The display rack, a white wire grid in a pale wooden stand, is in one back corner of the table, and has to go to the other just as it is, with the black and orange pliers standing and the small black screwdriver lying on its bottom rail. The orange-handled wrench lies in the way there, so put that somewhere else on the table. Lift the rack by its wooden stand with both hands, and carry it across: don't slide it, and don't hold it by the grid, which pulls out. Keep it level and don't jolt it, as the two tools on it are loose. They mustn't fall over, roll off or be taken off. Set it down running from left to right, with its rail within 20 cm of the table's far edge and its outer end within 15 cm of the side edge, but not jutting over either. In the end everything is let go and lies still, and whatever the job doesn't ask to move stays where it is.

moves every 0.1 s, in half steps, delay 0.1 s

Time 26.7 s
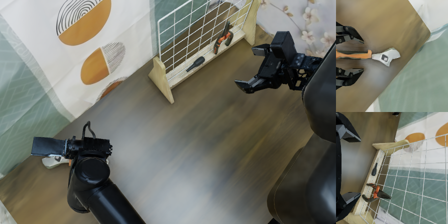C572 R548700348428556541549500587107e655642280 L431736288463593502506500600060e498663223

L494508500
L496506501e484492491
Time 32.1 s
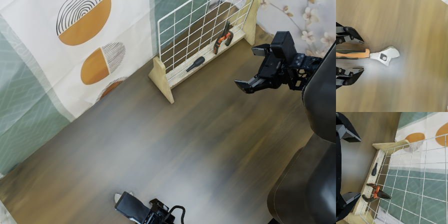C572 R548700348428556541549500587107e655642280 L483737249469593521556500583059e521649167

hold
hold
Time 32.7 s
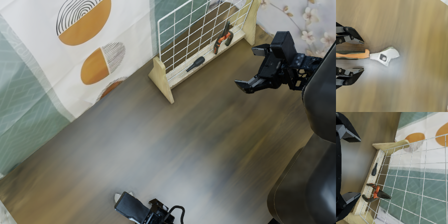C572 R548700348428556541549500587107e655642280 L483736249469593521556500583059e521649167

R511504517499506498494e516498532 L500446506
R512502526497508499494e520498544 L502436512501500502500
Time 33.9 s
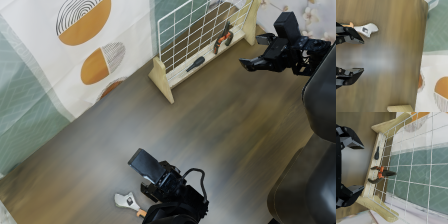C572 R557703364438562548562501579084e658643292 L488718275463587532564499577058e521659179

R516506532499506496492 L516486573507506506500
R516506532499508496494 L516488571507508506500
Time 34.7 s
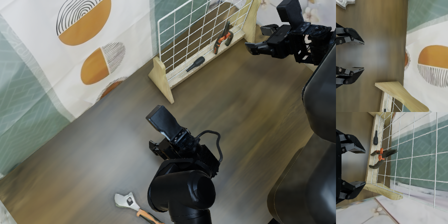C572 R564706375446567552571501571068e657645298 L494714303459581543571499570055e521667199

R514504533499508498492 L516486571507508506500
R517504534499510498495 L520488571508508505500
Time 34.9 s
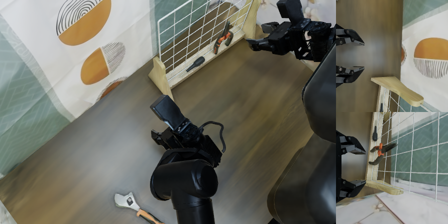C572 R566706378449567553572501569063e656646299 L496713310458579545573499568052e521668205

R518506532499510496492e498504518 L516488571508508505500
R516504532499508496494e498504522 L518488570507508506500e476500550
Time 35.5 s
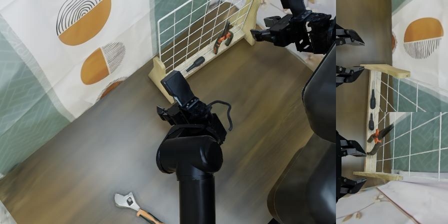C572 R570708386454570555577500564052e655648303 L499710326458574552577499564051e517669216

R506500515 L509494529e478496521
R506502511 L506496523503504501500e471494515
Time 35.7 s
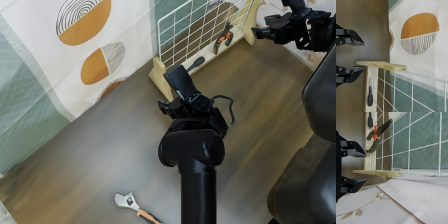C572 R570708387455570556578500563051e654648303 L500710329457573553578500563051e517669219

R505502509498502501500 L501496521
R503500509498504501500 L503496520503504501500
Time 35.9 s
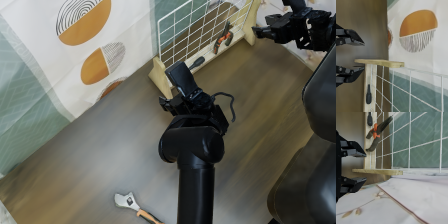C572 R571708388456570556578500562051e654648303 L500709331457572554578500562051e514668221

R503500507 L506496517
R502502506e504496511 L504498511501502502500
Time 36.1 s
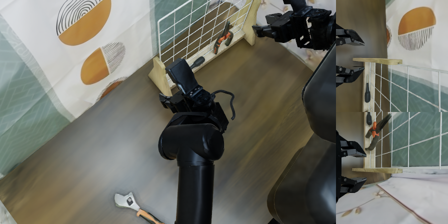C572 R571708389456570556579500561051e654649304 L501709333458572555579499561051e514668222

R504502505e505496513 L505496513e476494511
R504502505500500496500 L503496514501502502500e472492510
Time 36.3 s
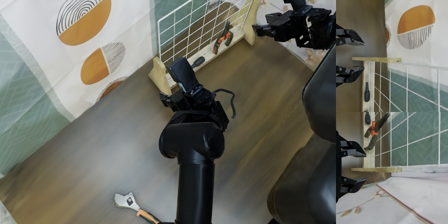C572 R571708389456570556579501561051e654648304 L501709334458572555579499561051e513668223

R504502505 L498498511
R500500506 L501498508501500502500
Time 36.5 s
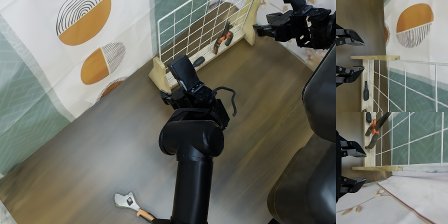C572 R572709390457571556580500561051e654648305 L501709336458571556580500560051e511667224

L502498506
L501498504e487496500
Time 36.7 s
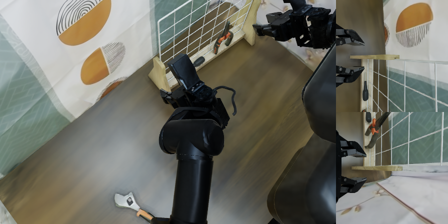C572 R572709390458571556579499561051e654648305 L501708336457571556580500561051e510667224

Le487496499
hold
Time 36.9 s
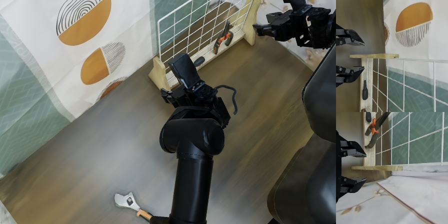C572 R572709390458571556579499561051e654648305 L502708337457571556579500561051e510667225

hold
hold
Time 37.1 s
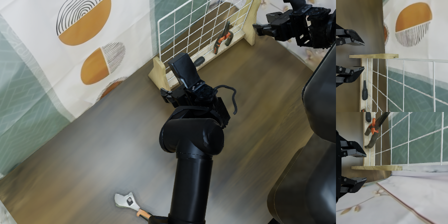C572 R572709390458571556579499561051e654648306 L502708337457571556580500561051e509667225

R496508506498502501493 L496510506500500500492
R490516512498502501493 L492518512500500500492
R485522518500500500488 L489522517500502500488
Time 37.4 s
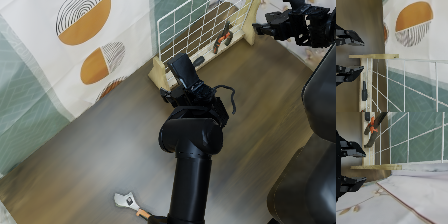C572 R572710391458571556580500560047e654649306 L501710337457571556579500561047e509666225

R484522521502500499492 L491522521501502502492
R485520516500500500495 L490518519501500502495e480492516
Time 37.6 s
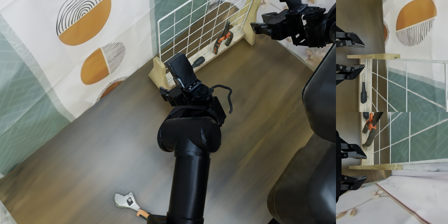C572 R570712393458571556580500560040e652650308 L500712339457571556580500560040e508666227

R489514510 L495514515e477490513
R491512510500500500494 L491510510500500500494
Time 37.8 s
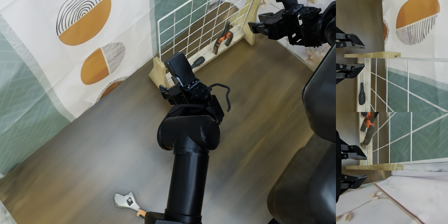C572 R569714394458571556580500560038e651652309 L499714341457571556580500560038e507666228

R493512509500500500494 L495510508500500500494
R492510507 L496508508
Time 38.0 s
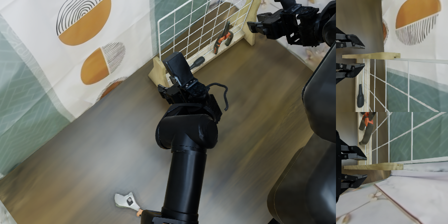C572 R568715395458571556580500560035e650652310 L498715341457571556580500561035e506665229

R494508507 L497506510
R494508507 L496506508e484492508
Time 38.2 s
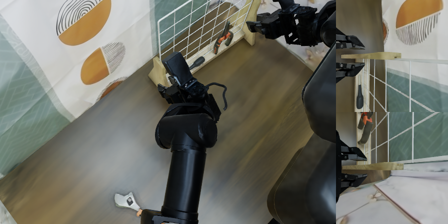C572 R568716396458571556580500560032e649653311 L498716342457571556580500561032e506665230

R496508506 L497506510e480492510
R496508506 L494508507
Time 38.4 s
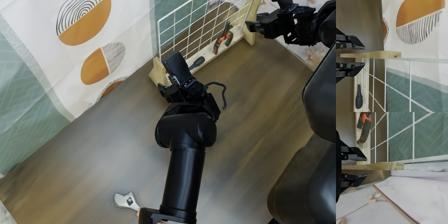C572 R567717397458571556580500560032e648653312 L498717343457571556580500561032e505664231

R496504501500500500468 L497504503500502500468
R498502501500500500468 L501500502500502500468
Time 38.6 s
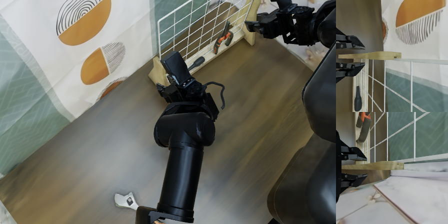C572 R567717397458571556580500560026e648653312 L497717343457571556580500561027e504664231

R497500499500500500480 L501498502500500500479
R501500502502500499486 L498498501500500500487
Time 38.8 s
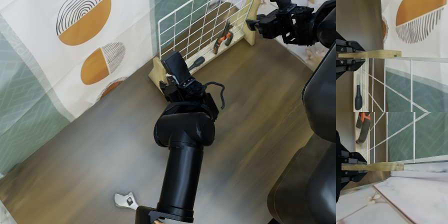C572 R567717397457571556580500560015e648654312 L497718343458571557580500560014e503664231

R501500502502500499486 L498498501500500500486
R500500500500500500486 L498500501500500500486
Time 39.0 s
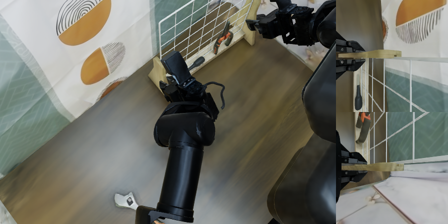C572 R567717397458571556580500560015e648654312 L497717343458571556580500560014e503664231

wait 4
R503492501 L498490501
R503482501 L500480500
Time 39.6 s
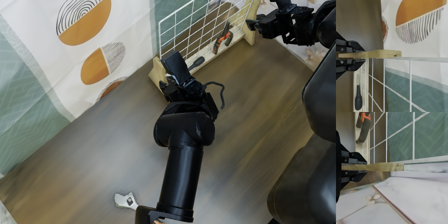C572 R567717397457571556580500560015e648653312 L497717343458571556580500560014e503664231

R495462498 L494462496
R488446496 L487448494
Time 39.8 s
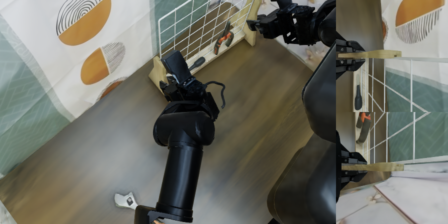C572 R567716396458572555580501560015e648653312 L497716343458572556580500560014e503663231

R468454484 L469458480
R455472472 L455476465503498501490
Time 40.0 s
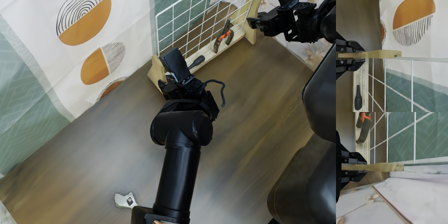C572 R565711395458572555580500560014e648653312 L496711341458571556580500560014e501663229

R445488461 L447490456
R443492461503498501490 L446494452e467488451
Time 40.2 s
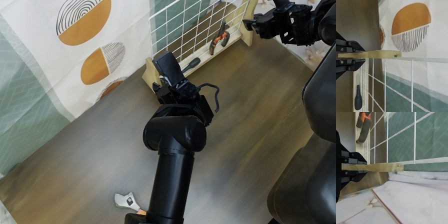C572 R561710391458572555580500560014e646655311 L491710338458571556580500560014e498662225

R442492460 L446496452503496501490
R443490461 L446494452
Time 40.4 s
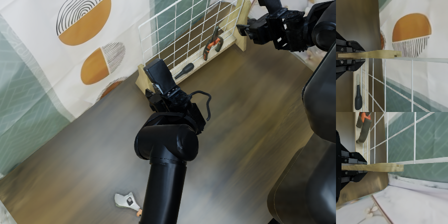C572 R555710387457572555579500561014e644657310 L486710333457571556580500560014e495661220

R442492460 L446494452
R442492460503498501490 L446494452
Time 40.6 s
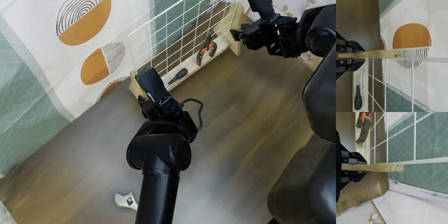C572 R550710382457572555579500561014e641658309 L481710328457571556579500561014e492659215

R443492461e475512503 L447496454500496500490
R443492461e477512506 L447496454
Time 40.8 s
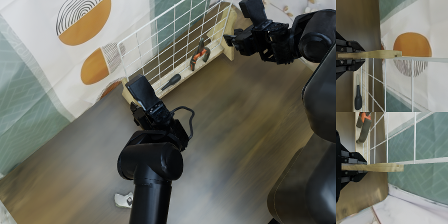C572 R545710378457572555579500562014e638660308 L476710323457571556579500561014e490658210

R443492461 L447494454
R440492460 L446496452
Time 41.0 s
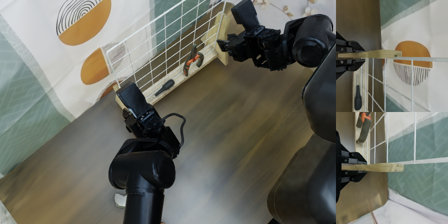C572 R539710373457572555578500562014e636661308 L471710318456571555579500562014e488655206

R442494460501498502490 L446496452e497484452
R442494460e469512509 L448496451503496501490e500486453
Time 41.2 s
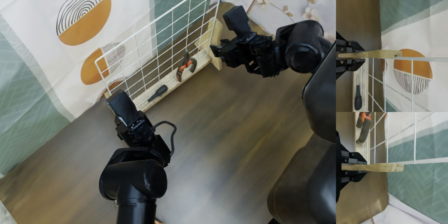C572 R534710369457572555578500562014e632663307 L466709313456571555579500562014e486653201

R442494460e471512513 L447496449
R440492460 L445496450
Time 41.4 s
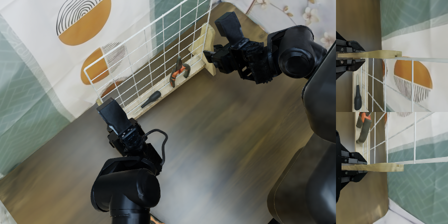C572 R529710364456572554578500563014e629664308 L461710308456571555578500562014e486652197

R441492462503498503490 L444494453
R440492460 L444494453
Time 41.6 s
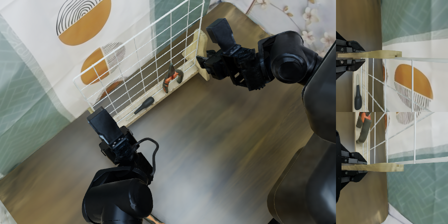C572 R523710360456572554577500563014e626665308 L456710303456571555578500563014e485649193

R442492460e461510515 L445496450500496500490
R440492458e461510521 L443496451e498478467
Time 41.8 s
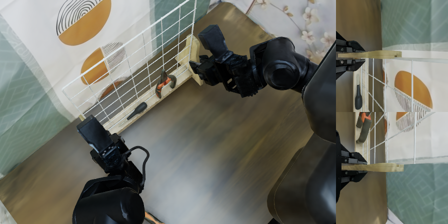C572 R518710355455572554577500564014e622667307 L451709298456571555578500563014e483646189

R439492463503498501490 L446498452e501480468
R441492462 L446496452
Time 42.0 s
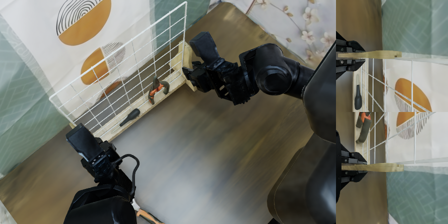C572 R512710351455572554577500564014e618667309 L445709294456571555577500563014e483643186

R442492460 L445496450501496502490
R440492460503498501490e453506517 L443496451
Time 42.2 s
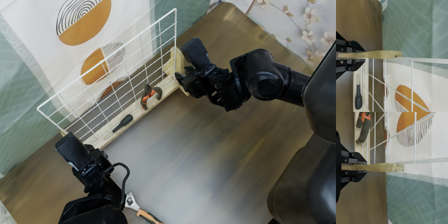C572 R507710346455572553576500565014e614668308 L440709289455571554577500564014e483641183

R440492460e454504526 L445498450
R439490463 L446496452
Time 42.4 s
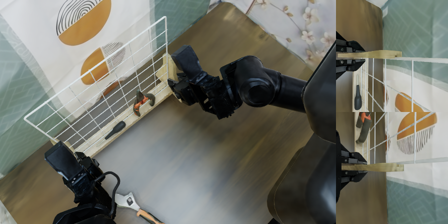C572 R501710341455572553576500565014e609669309 L435710284455571554577500564014e482638180

R440490460 L446496452
R442492460e447500507 L444496453501496502490
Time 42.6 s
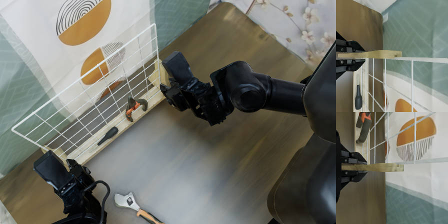C572 R496710337454571553576500565014e604669309 L430710279455571554577500564014e481635178

R442492460501500502490e448498515 L446496452
R439490463 L446496452
